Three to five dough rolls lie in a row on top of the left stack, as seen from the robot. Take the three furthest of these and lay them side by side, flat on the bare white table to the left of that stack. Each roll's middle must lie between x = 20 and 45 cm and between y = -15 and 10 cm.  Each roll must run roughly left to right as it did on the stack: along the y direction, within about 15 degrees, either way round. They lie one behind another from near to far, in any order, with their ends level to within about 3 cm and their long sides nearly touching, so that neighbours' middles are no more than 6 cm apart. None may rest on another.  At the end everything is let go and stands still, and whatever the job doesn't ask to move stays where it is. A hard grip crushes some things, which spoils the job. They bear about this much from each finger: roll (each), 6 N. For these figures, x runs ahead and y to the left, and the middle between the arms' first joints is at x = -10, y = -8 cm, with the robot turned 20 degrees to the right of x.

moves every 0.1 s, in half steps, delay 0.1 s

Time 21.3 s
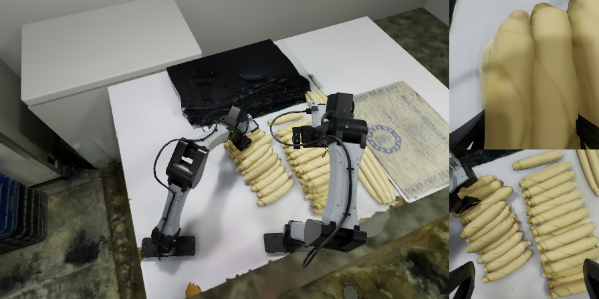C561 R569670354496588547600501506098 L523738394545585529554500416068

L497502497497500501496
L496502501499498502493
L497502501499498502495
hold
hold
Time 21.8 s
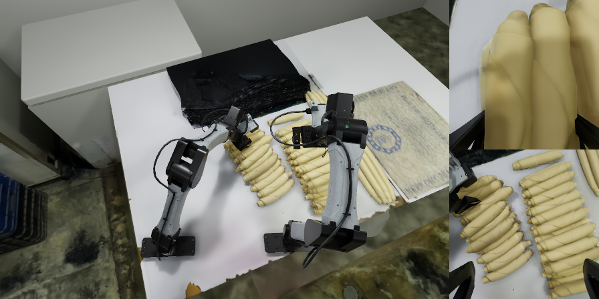C561 R569670354496588547600501506098 L523738393546584528554499416066

hold
L500500500501500503506
L500500500501500503506
L499500502501500503496
L496502505502498501493
L499502502502500501495
hold
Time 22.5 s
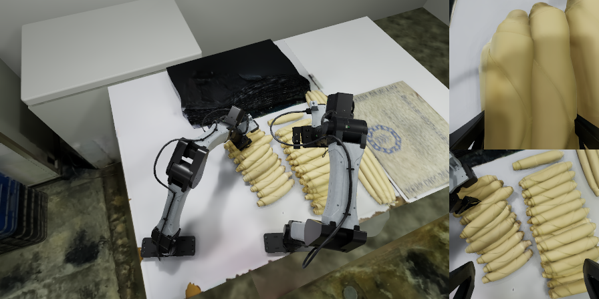C561 R569670354496588547600501506098 L523738393545585529554500416066

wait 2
L500502500500500500505
L498502499500500500505
L498502499498500499496
L497502501500500500494
hold
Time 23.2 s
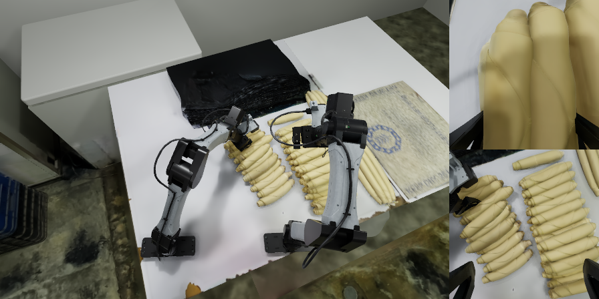C561 R569670354496588547600501506098 L524738393544585528554500416067

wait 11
L501490498
L500480500
L500466500
L500450500
L495424496
L489398494
L482376491506500496500
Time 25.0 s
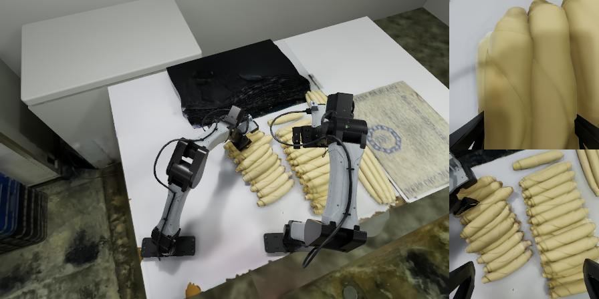C561 R569670354496588547600501506098 L522738391543587525554498416066

L474354491511500493500
L482358504518500491500
L495368521526500488500
L509386533529500485500
L514400537529500485500
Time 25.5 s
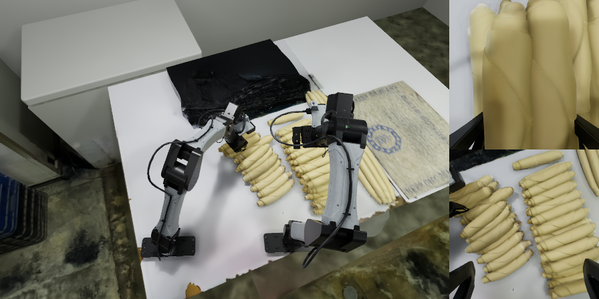C561 R569670354496588547600501506098 L517732385539591516554492416065

L516402540529500485500
L515400541531498485500
L515404541529498485500
L514414539526498486500
L512438532520500490500
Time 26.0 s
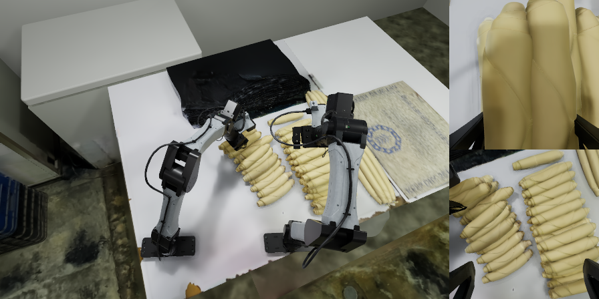C561 R569670354496588547600501506098 L518725386541589521553495416065

L507474517510500495500
L503504503
L499516496
L499516496
L499516496
L499516496
L498516495
L499516496
L499516496
L499514496
L498516495
L469514491
L440512485497504503500
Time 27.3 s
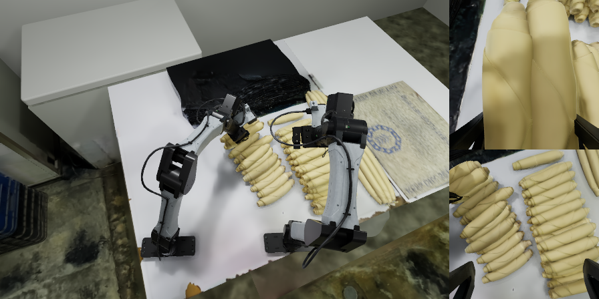C561 R569670354496588547600501506098 L519718390545585529554500416065

L416504481
L405474485504506499500
L417446490510508495500
L427436489513510492500
L426448480511512493500
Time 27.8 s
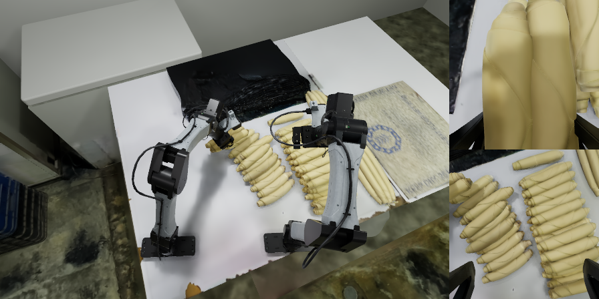C561 R569670354496588547600501506098 L502724387541588523553497415065

L427462474506512496500
L423468473503510497500
L423470473503510497500
L426468469503512497500
L425468467503512497500
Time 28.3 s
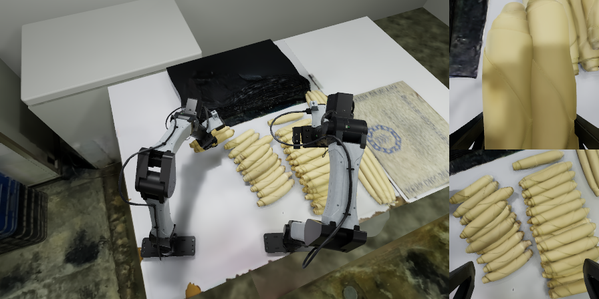C561 R569670354496588547600501506098 L485722385542587523551498414065

L425470467503512497500
L428472464501512496500
L430484464501512496500
L432496463499512496500
L439504463499512496500
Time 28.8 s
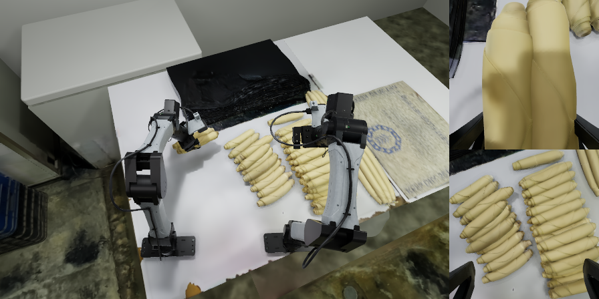C561 R569670354496588547600501506098 L467722382542588523548500412065

L453524466499512496500
L468544472500514494500
L481554476500512494500
L492556487502510494500
L500552494502506494500
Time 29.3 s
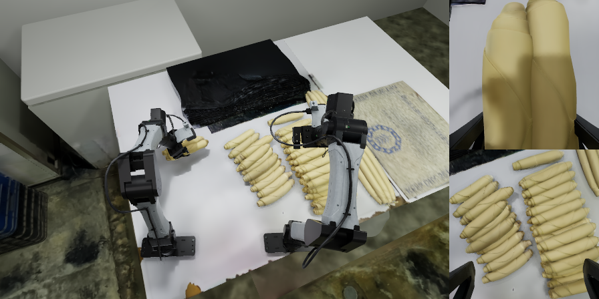C561 R569670354496588547600501506098 L457730377543588520544499410065

L506546496500504494500
L505536498501502492500
L505520498501502492500
L506516496498502493500
L506514494498500493500
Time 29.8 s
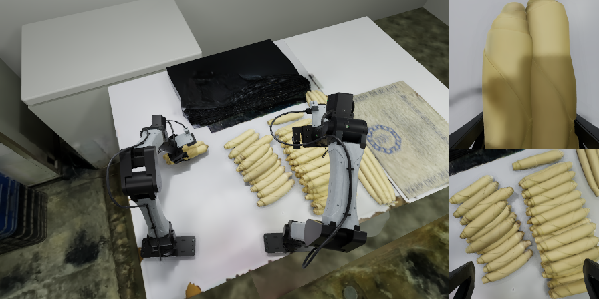C561 R569670354496588547600501506098 L456738377543588521542500409065

L508518490496500492500
L508522488494500492500
L508518488494500492500
L508516488494500492500
L508516488494500492500
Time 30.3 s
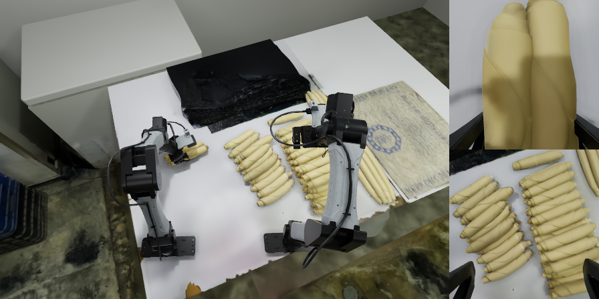C561 R569670354496588547600501506098 L456742378543588522542502409065

L508512488494500492500
L507510487494500494500
L507506486494500494500
L507504486494500494500
L507504486494500494500
L507504486494500494500
L507504486494500494500
L507504486494500494500
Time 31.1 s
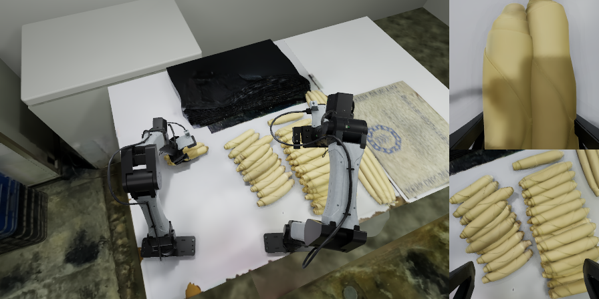C561 R569670354496588547600501506098 L456743378544587522542502409065

L507504487496500494500
L505504491495500496500
L503502492
hold
hold
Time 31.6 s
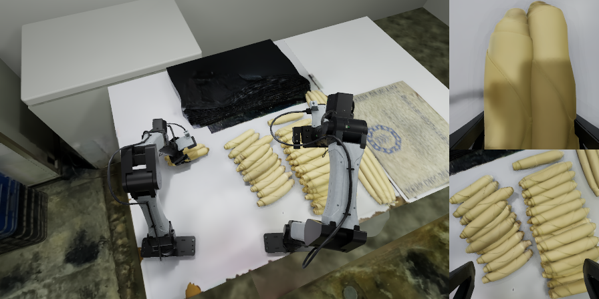C561 R569670354496588547600501506098 L457743377546586521542500409065

hold
hold
hold
L498500499499500502509
L498500499499500502509
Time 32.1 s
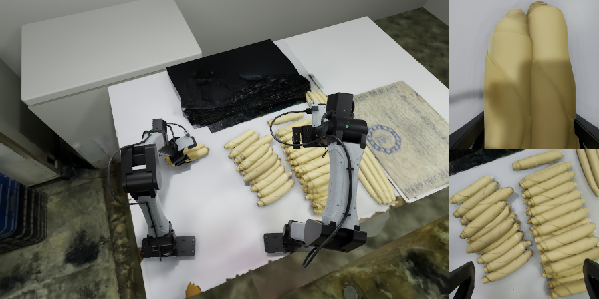C561 R569670354496588547600501506098 L457743377546586520542499409067

L497500501499500502506
L495500507
L495500507
L497500509
L491492518
L484486526
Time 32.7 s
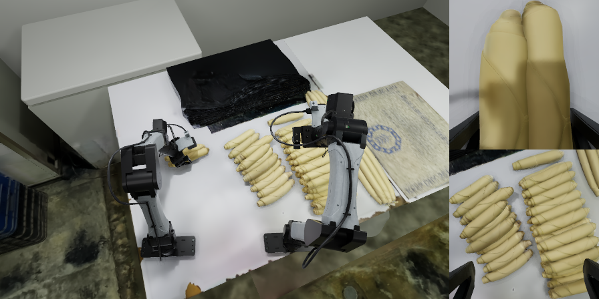C561 R569670354496588547600501506098 L458743376547586519541498409074

L482476526
L478472520
L474458514
L471448511
L491424501
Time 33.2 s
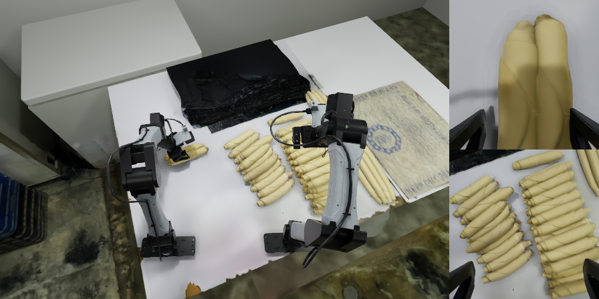C561 R569670354496588547600501506098 L456739380547587518542496409074

L513402494
L546410484504498501500
L570424476506494502500
L578450472502490501500
L578478471500486500469
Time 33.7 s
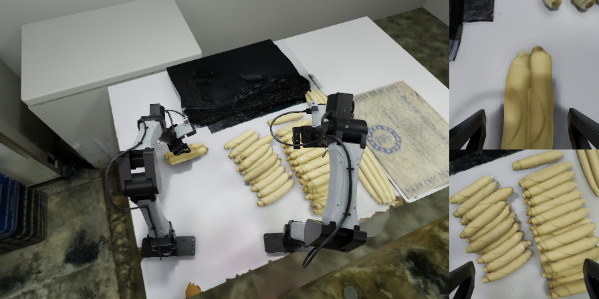C561 R569670354496588547600501506098 L461724380547586521542499409074

L572492477499482502469
L565494485503480503484
L571488491508480503500
L572484494510480501500
L567484496510480501500
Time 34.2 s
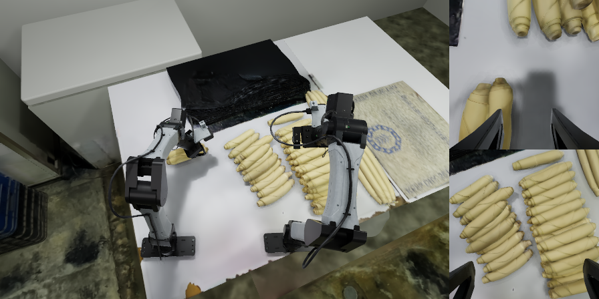C561 R569670354496588547600501506098 L478725373546587519547494412044

L569482497512478502500
L572484496513478500500
L567484496513478500500
L570486499513478500500
L570490501513476500500
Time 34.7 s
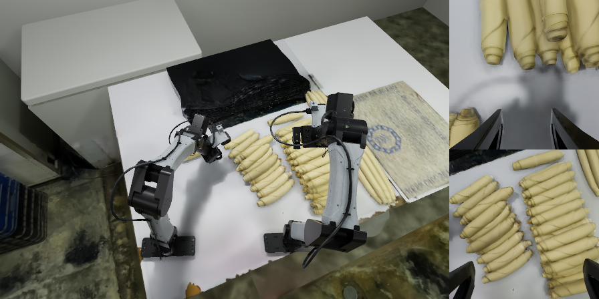C561 R569670354496588547600501506098 L494725369544587522552495415044

L567492503513476498500
L559514506511480498500
L547530512511484498500
L538542518511486500500
L526542516508488501500
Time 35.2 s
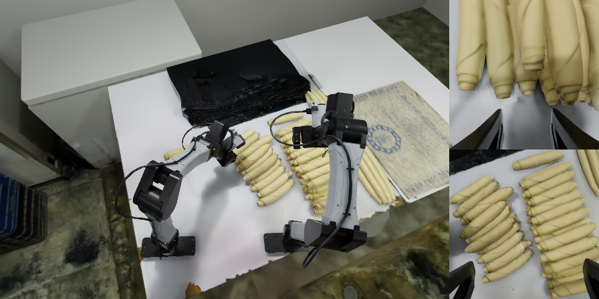C561 R569670354496588547600501506098 L508727366543586527558496418044

L519536517508490501500
L512528519511492500500
L508522520511494500500
L507522515510496501500
L508518513508496501500
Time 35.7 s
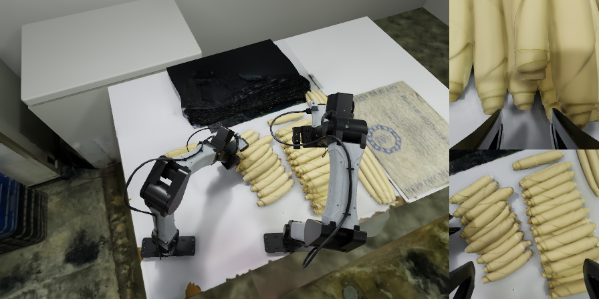C561 R569670354496588547600501506098 L511734367542586528560496420044

L509518512508496501500
L507516511508496501500
L508514507508496501500
L509510503508496501500
L510508501508496501500
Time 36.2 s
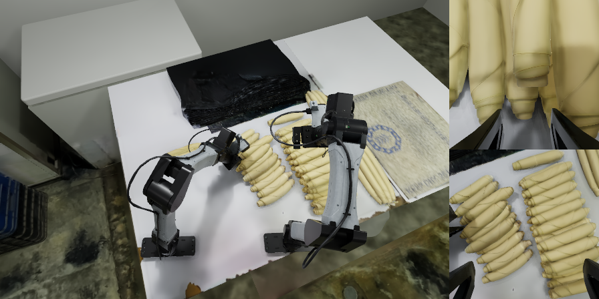C561 R569670354496588547600501506098 L513737368542586528560497420044

L511506500508496501500
L506506502506496500500
L506504502506498500500
L506504502
L506504502
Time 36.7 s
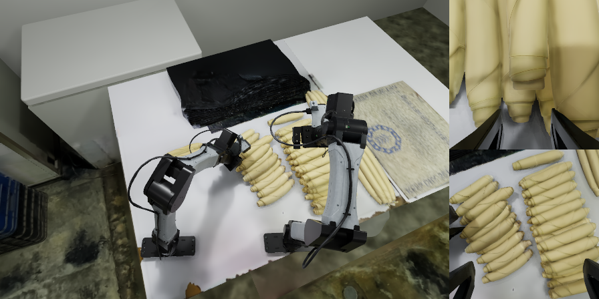C561 R569670354496588547600501506098 L513737367542586529561498421044

L506504502
L506504502
L504504501
L504502499
hold
hold
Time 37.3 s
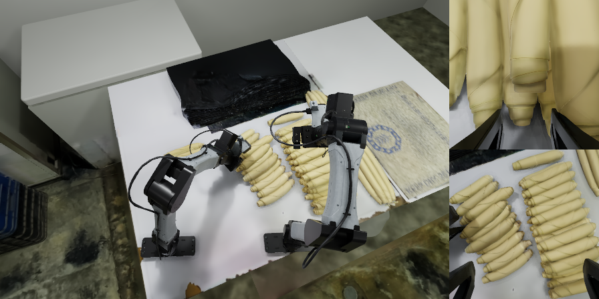C561 R569670354496588547600501506098 L514738368542585532561500421044

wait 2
L507500498
L511500500
L519500507
L527500514
L526498511
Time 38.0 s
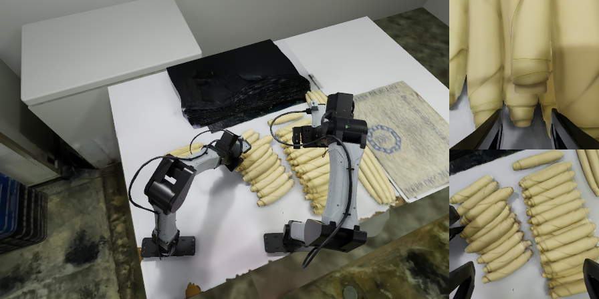C561 R569670354496588547600501506098 L514738368541585533562501422044

L526496511
L526494509
L529492514
L528492512
L528492510
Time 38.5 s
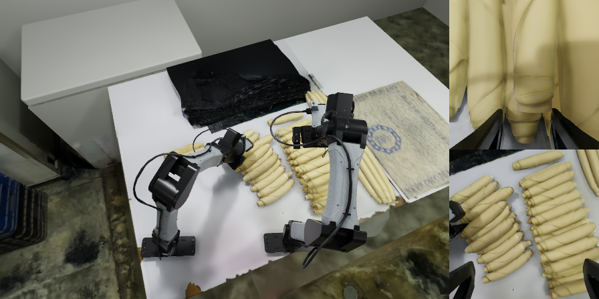C561 R569670354496588547600501506098 L516739370539586533562501422044

L531492513
L534490516502504494500
L533490516503504492500
L533490516505504493500
L533490516505504491500
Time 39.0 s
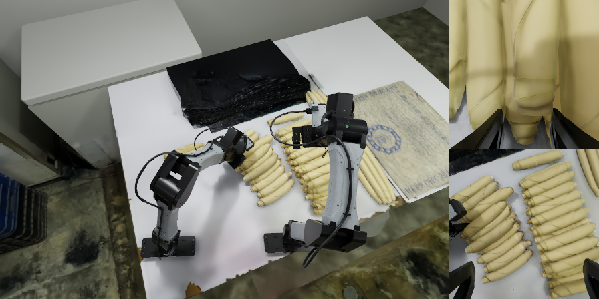C561 R569670354496588547600501506098 L516739371538587531562500422044

L531490513505504491500
L529492513505502491500
L529490513505502491500
L529490513505504491500
L529490513505504493500
L528490512505504493500
L526492509505504493500
L523492506503504492500
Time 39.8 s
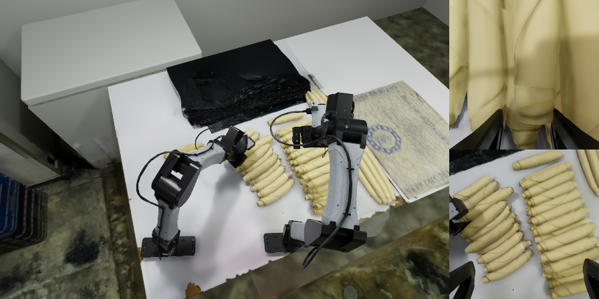C561 R569670354496588547600501506098 L517739372538587531562501422043

L523492508503504492500
L523492508503504492500
L521492505503504492500
L521492505503504492500
L520492505503504492500
L520492505503502492500
L520492505503504492500
L520492505503504492500
L520492505503504492500
L520492505503504492500
L520492505503504492500
L520492505503502492500
L520492505503504492500
L514484503503504492500
L508478501503504492500
L511478506503504492500
L516478510503504492500
L525480519503504492500
L535480527503506492500
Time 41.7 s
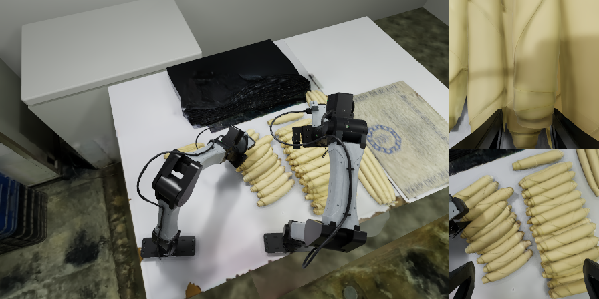C561 R569670354496588547600501506098 L518739372538587532562501422043

L541486534502506494500
L541490534
L543492534
L544494532498502499500
L530496523
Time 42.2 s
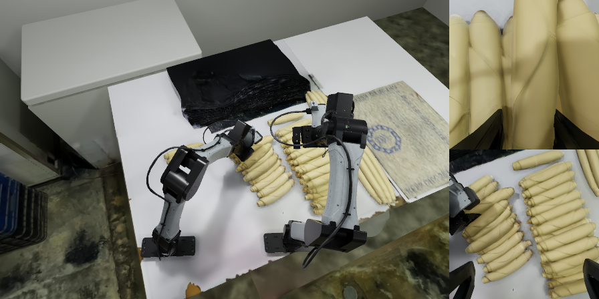C561 R569670354496588547600501506098 L527737380542585532560501420043

L524496517
L521498514497502501500
L522498516
L524498517
L519498513
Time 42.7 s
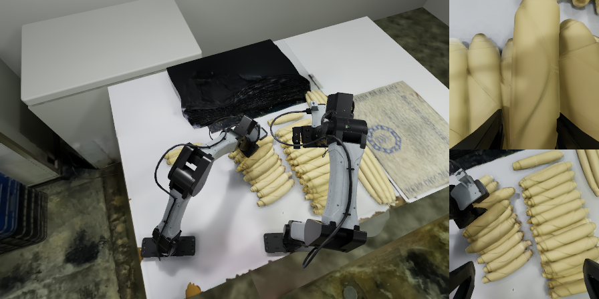C561 R569670354496588547600501506098 L532738383542586531559500419043

L519498513
L522498516
L525496519
L524496517
L517496512
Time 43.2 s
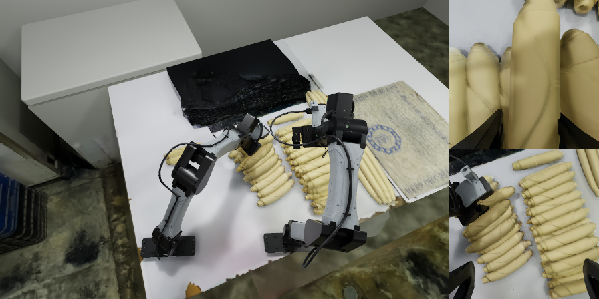C561 R569670354496588547600501506098 L534738385541586530559500419043

L510496508
L511496506
L509496505
L509496505
L509496505
L507496505
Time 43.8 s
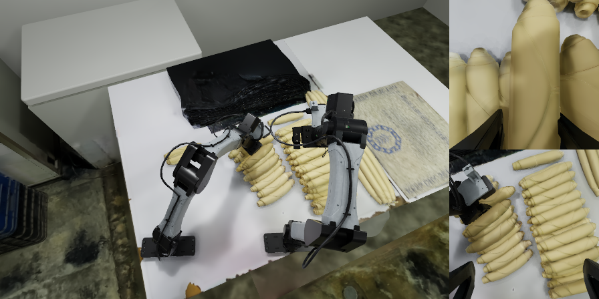C561 R569670354496588547600501506098 L535738386541586530559500419043

L507496505
L507496505
L505494504
L505494504
L506494502
L506496502
L504496501
L504494501
L504496501
L504496501
L502496501
hold
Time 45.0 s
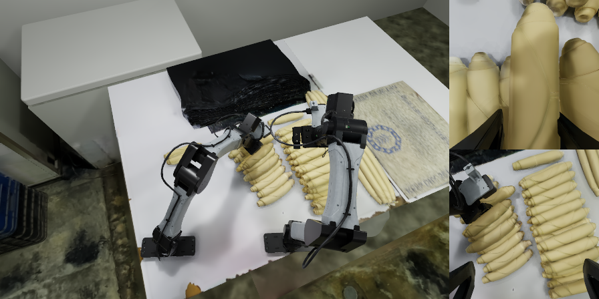C561 R569670354496588547600501506098 L536738387542586531559500419043

hold
L491504495
L487506493494500504500
L487506493494500504500
L487506493495500502500
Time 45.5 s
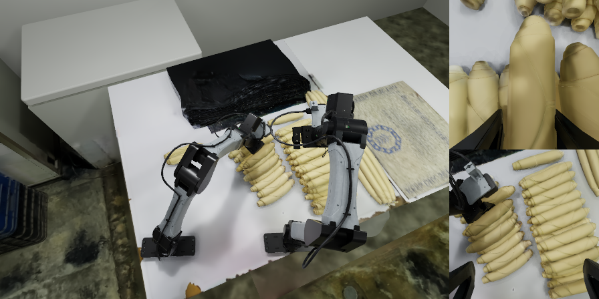C561 R569670354496588547600501506098 L537737387544584532559501419043

L491506497495500502486
L494506498495500502486
L493506502496500505492
L485508505500498506500
L483510507500496506500
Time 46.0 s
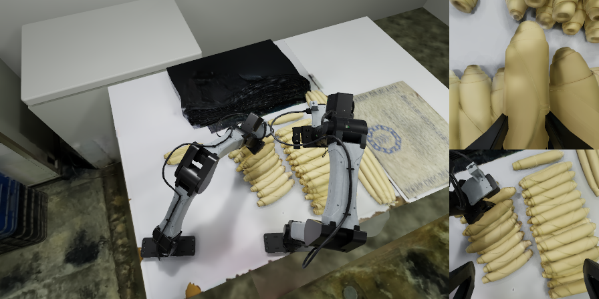C561 R569670354496588547600501506098 L539736386545584530557498418030

L481510506500496506500
L481510506500496506500
L481510506500496506500
L481510506500496506500
L481510506500496506500
L483510505500498506500
L486508504
L491508501
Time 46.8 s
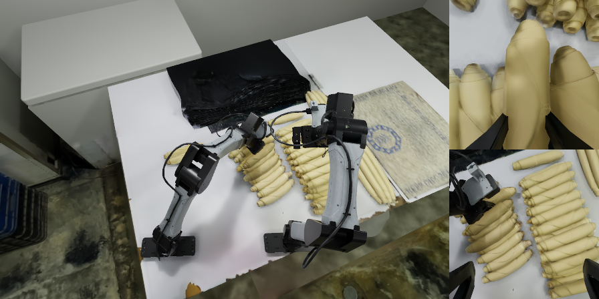C561 R569670354496588547600501506098 L539737386545584530557498418030

L492506499
L492506499
L494506500
L494506500
L494506500
L494506500
L494504500
L494506500
L496504501
L496504501
L496504501
L496504501
L496504501
L496504501
L496504501
L496504501
L496504501
L496504501
L496504501
L496502501
L497502501
L497502501499498502506
L497502501499498502506
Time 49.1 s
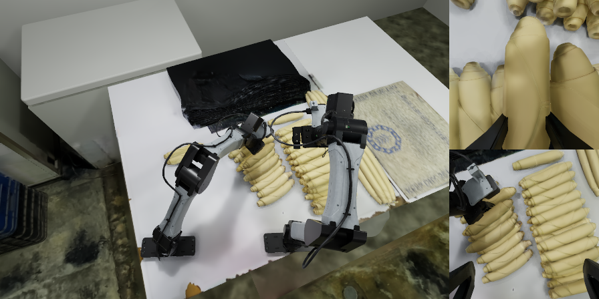C561 R569670354496588547600501506098 L538737386544585530557499418031

L498502499500500500496
L501502496498500499492
L499502497498500499495
hold
hold
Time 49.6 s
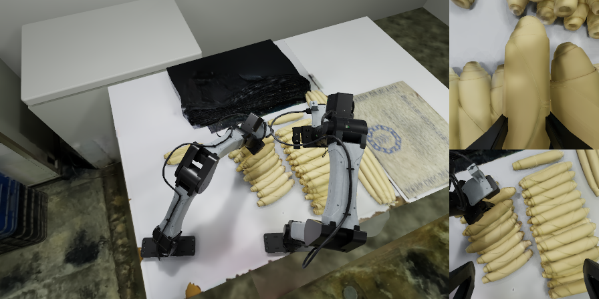C561 R569670354496588547600501506098 L538737386544585529557499418029

hold
L497500501500498500505
L498500499500498500505
L498500499500500500496
L501502498499500502493
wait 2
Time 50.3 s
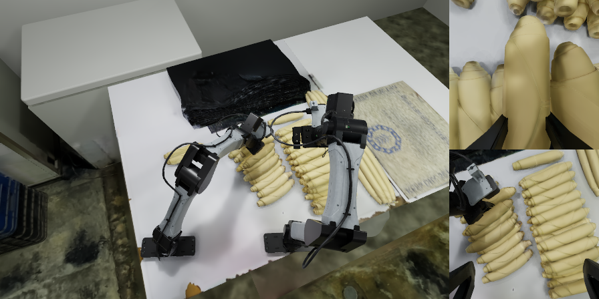C561 R569670354496588547600501506098 L538737386544585529557499418029

hold
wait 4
L499488502
L500478500
L498466499
L498452499
